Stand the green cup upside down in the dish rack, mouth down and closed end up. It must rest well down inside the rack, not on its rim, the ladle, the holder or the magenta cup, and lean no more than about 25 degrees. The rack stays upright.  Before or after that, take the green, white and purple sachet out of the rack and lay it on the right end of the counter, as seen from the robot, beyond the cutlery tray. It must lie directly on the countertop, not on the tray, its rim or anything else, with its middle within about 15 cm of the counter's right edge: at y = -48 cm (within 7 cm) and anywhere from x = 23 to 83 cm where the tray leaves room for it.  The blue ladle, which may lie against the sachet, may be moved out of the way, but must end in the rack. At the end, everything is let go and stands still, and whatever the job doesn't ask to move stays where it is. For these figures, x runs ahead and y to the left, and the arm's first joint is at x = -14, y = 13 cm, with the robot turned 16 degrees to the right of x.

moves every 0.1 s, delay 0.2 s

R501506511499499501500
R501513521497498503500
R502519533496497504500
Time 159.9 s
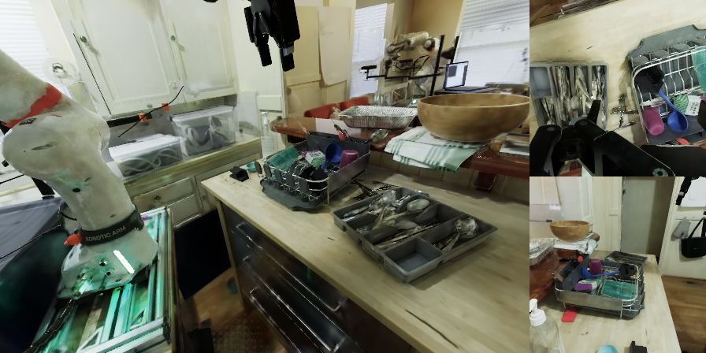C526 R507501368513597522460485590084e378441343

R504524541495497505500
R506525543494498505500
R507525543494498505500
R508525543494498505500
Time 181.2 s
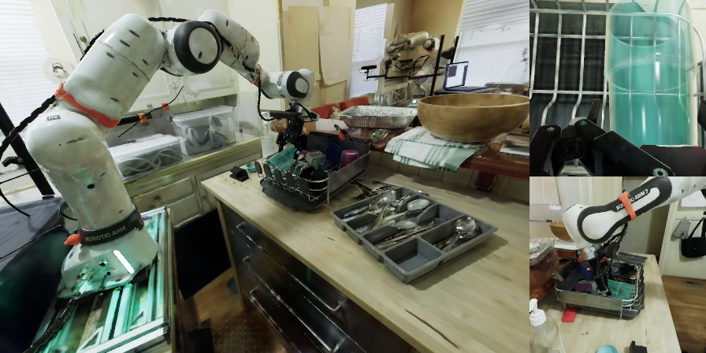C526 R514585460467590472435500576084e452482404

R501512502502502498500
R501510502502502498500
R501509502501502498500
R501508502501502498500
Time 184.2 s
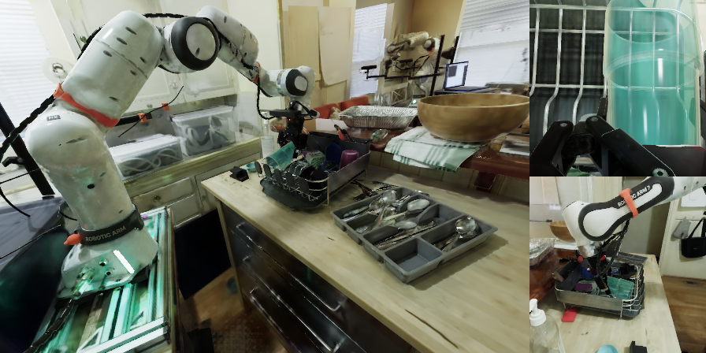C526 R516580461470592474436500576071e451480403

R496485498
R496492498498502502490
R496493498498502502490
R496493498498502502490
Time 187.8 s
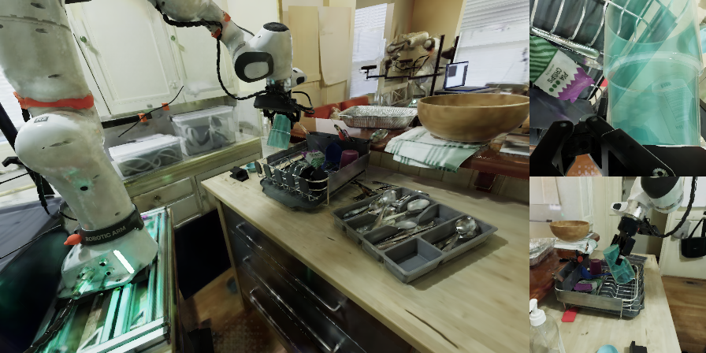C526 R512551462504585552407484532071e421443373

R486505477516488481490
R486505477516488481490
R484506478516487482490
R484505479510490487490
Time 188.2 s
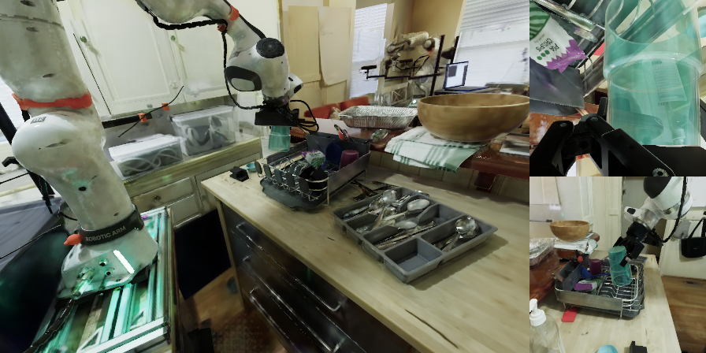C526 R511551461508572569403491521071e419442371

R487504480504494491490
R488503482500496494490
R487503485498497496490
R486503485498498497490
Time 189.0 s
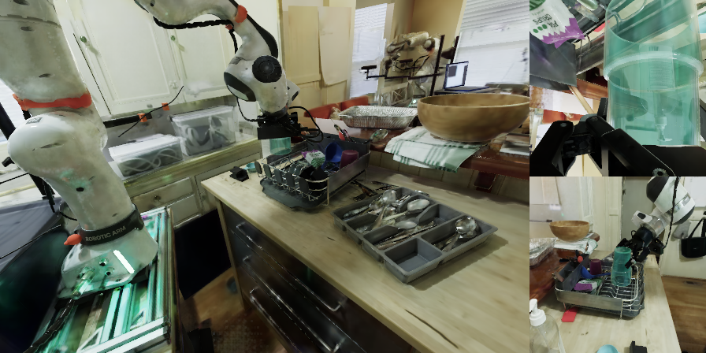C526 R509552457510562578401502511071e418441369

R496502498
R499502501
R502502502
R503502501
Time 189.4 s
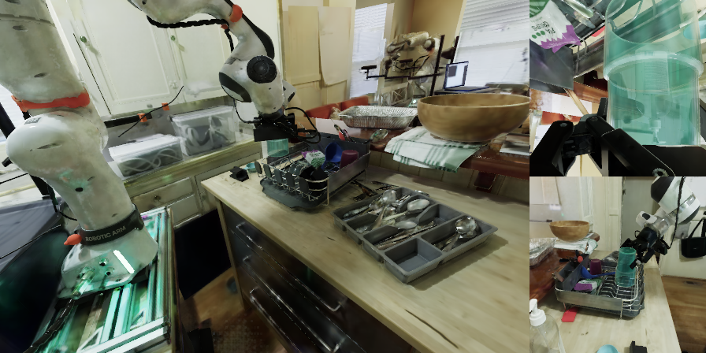C526 R506552455509562578401502510071e416440368

R504502501
R504502501
R503502501
R503502501
R503502501
R503502501
R503502501
R503501501
R503501502
R503500502
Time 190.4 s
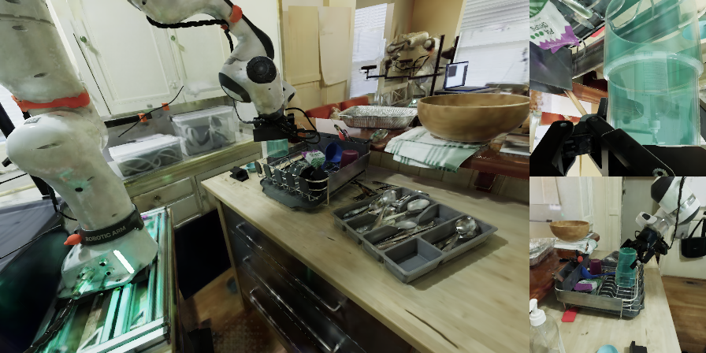C526 R506552455509562578401502510071e416441368

R502500501
hold
hold
hold
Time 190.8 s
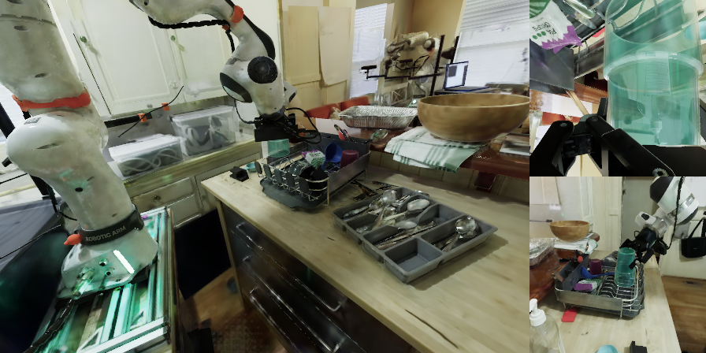C526 R507552455510562578401502511071e417441369

hold
R499510500
R499520501
R499534501
R500542501
R500545501
R502534502
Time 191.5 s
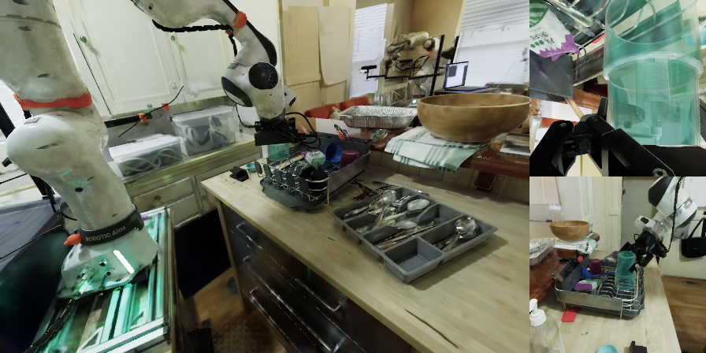C526 R507559455509563577401501511071e420442370

R503527503
R504521503
R504518503
R504516502
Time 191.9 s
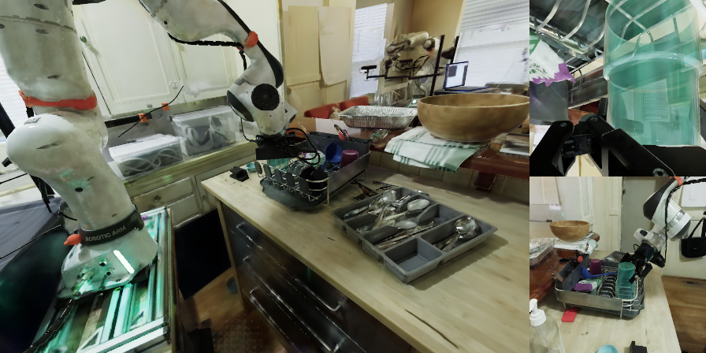C526 R506569455508563577401500510071e426445373

R503514501
R503512501
R503511501
R503510501
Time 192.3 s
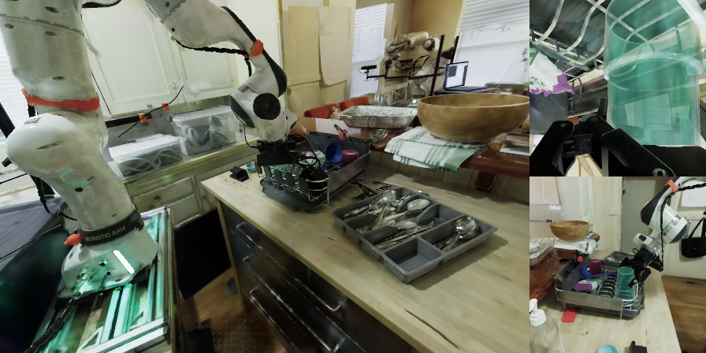C526 R506574455508563577401500510071e430447375

R503510501
R503508500
R503505500
R503504500
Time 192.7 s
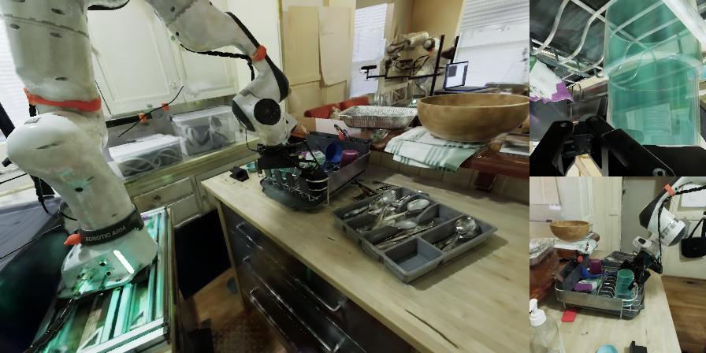C526 R506577456508563577401501510071e432448376

R502504500
R502504500
R502505500
R501505499
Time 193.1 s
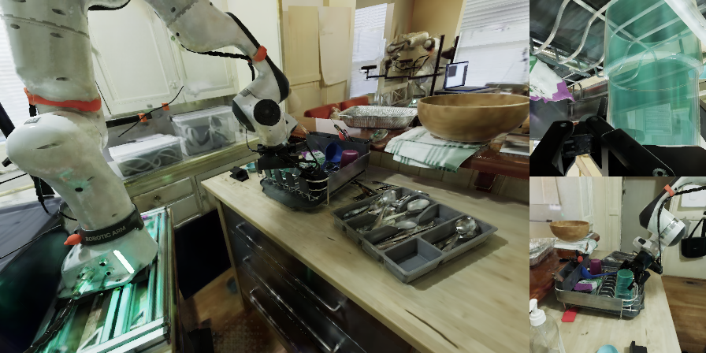C526 R507577456509563577401501510071e432448376

R501505499
R501505499
R501505499500500499514
R501505499500500499513
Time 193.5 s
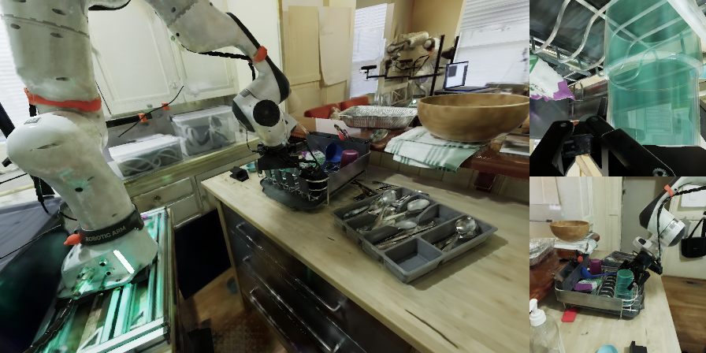C526 R507577456509562578401502511071e432448376

R501505499500500500513
R501504499500500500506
hold
R501496499
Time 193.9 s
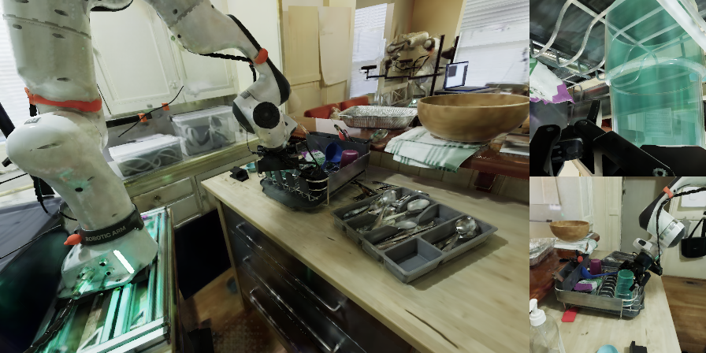C526 R507579456509563577401502510084e433449376

R500494500
R499494500
R498495500
R498495500
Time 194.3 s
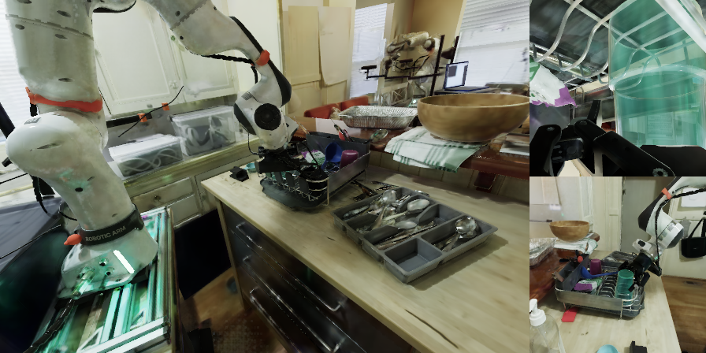C526 R508579456510563577401502511084e434449376

R498495500
R497496500
R497497499
R496499499
R496500499
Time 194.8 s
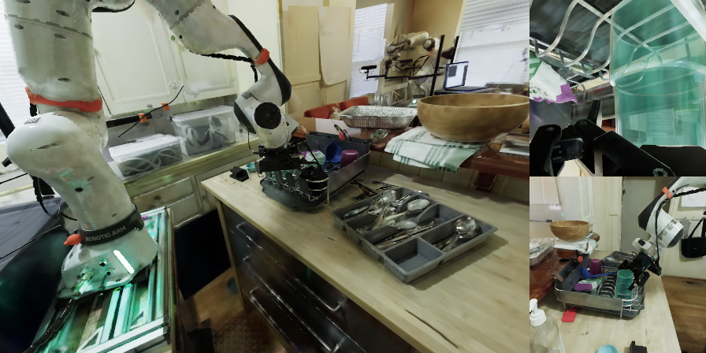C526 R508578456510562578401503510084e433449376

R496501498
R497501499
R498500499
hold
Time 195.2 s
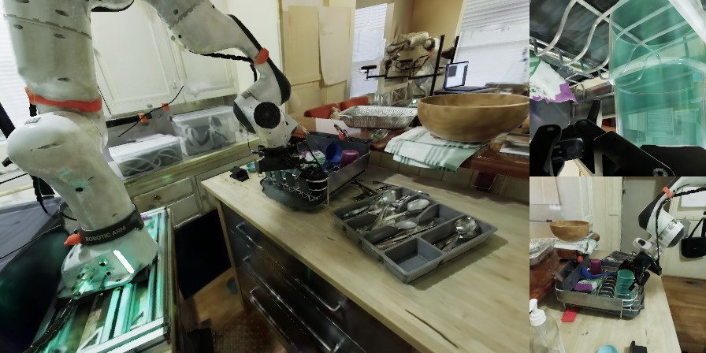C526 R508578456510562578401503510084e433449376

hold
hold
R499485498
R499471495
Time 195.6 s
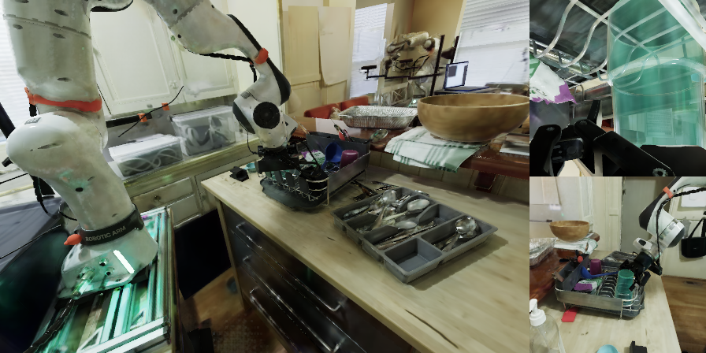C526 R507578455510562577401503511084e432448376

R498457492
R496448490
R497443490497497500500
R498441490494496499500
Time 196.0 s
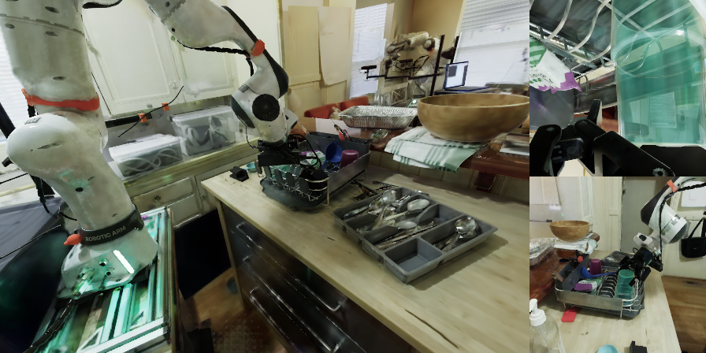C526 R508569455511562578401502512084e427445373

R506453497487492498500
R513465503481490497500
R523479510477488497500
R534488516475488496500
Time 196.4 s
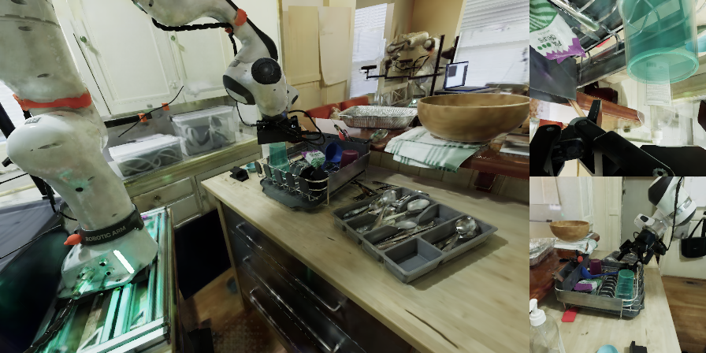C526 R508553453507569572400504505084e418441369

R544498521474489495488
R551505525474488495488
R556512527475488496481
R559517529475487497490
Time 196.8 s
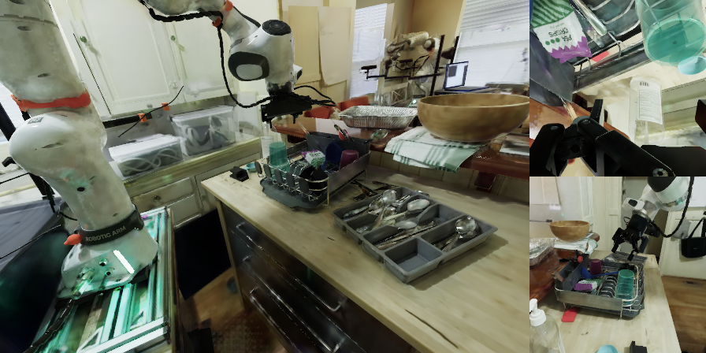C526 R515547456503585553401509492071e419442371

R559526527476488497482
R558533527478489497491
R552534524481491498492
R544536521485493498494
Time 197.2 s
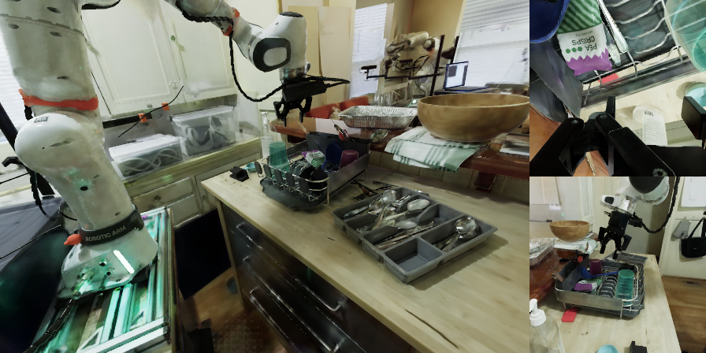C526 R526550462501595532403509478052e430449379

R537534516488495499494
R531530513490496499494
R527526510492496499500
R524521508493497499500
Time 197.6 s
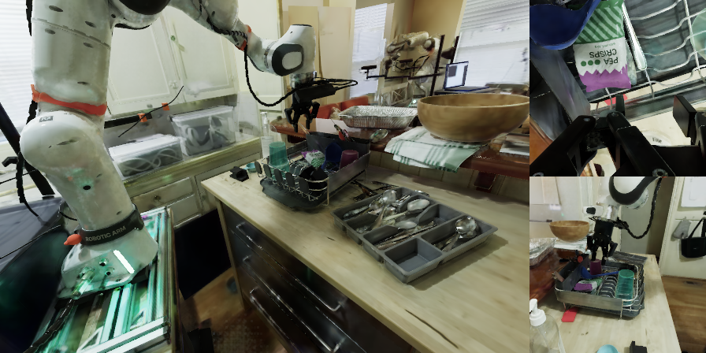C526 R534558466501598520404507471045e440457387

R521518507494497499500
R519517506495498499500
R517516505495498499500
R516516505495498499500
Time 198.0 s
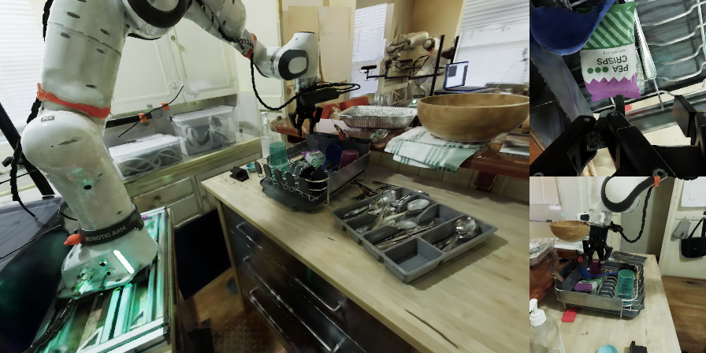C526 R537562468501599517405506469045e443461391

R516516505495498499500
R515515504495498499500
R514513503496499499500
R512511502496499499500
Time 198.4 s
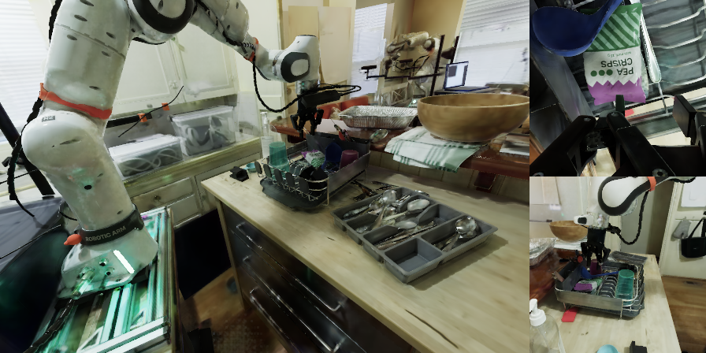C526 R539565469501599514406506468045e445463392

R511509502497499499500
R511508502497499500500
R511508502497499500500
R511508501497499500500
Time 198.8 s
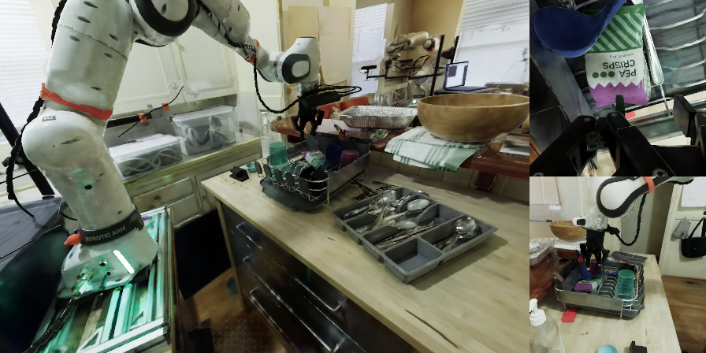C526 R539565469501599514406506467045e446465393

R511507502
R509504503
R506500503
R503497501
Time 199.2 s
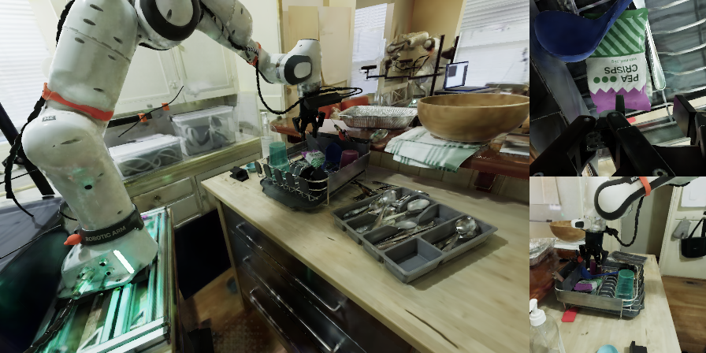C526 R541568469501599511406505467045e447467394

R501496500
R499497499
R498498498
R498499498
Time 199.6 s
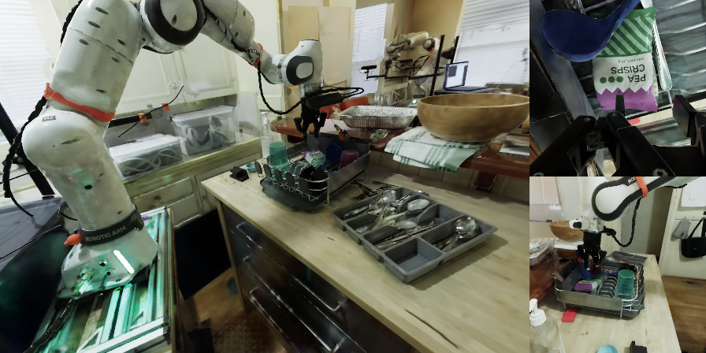C526 R542568470501599511406505466045e448468395

R497499498
R497499498
R497499499
R497499499
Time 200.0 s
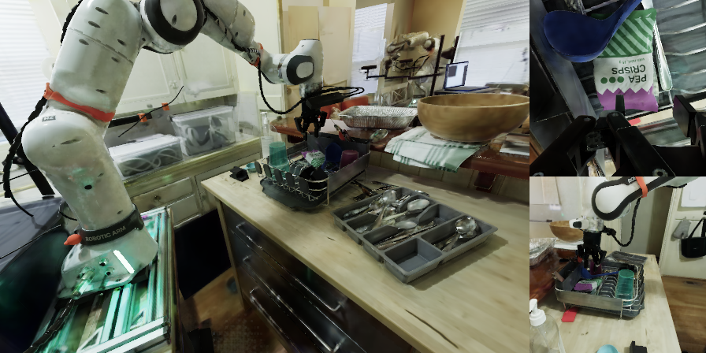C526 R542567469501599511406505467045e448468395

R497499499
R497499499
R497499499
R497500499
R497500499
R497500499
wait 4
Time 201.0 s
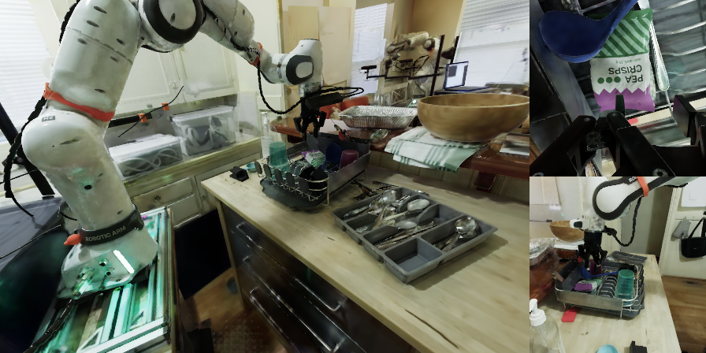C526 R541567469501599511406504467045e448468394

R502500501
R502500501
R503514503500497499500
R503528504500495499500
R505539506501493499500
R508545507501492499500
R510543507501492499500
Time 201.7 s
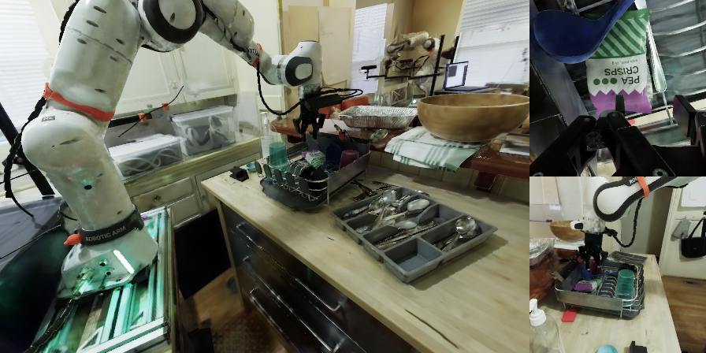C526 R540570469500599511406504465045e448468394

R510532506501494498500
R511525507501495498500
R510520507501496498500
R510517507501496498500
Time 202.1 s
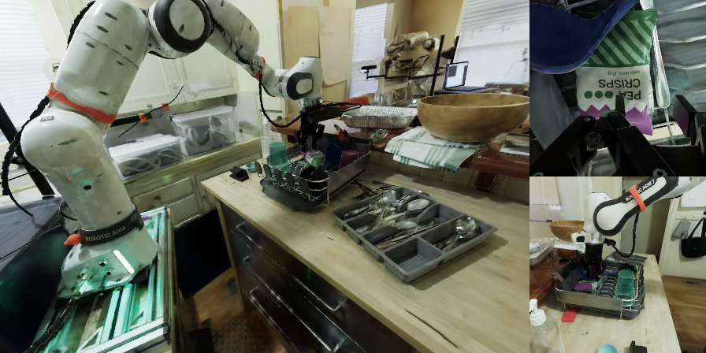C526 R540582469499599510409503460045e451472396

R511517507501497498500
R511514507501497498500
R511514506501498498500
R511514506501498498500
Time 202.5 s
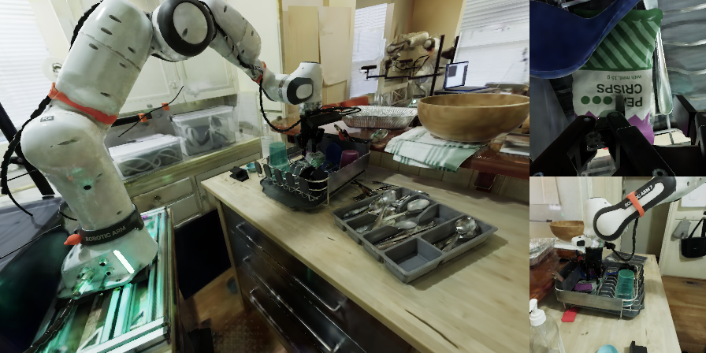C526 R540585469499599510409503458045e452474396

R511515506502498498500
R511516506501498498500
R510514506
R510512506
